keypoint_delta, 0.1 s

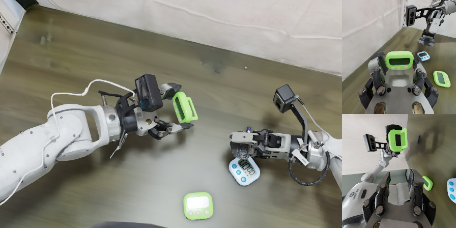R 134 881 199, -97 14 17, 14 99 -2, 48. L 26 884 273, 94 21 28, 29 0 -96, 72. Camera 1044, 0 96 28, 100 0 0

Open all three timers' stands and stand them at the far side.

R515492488503504515501495514 L499524527475503601473504511
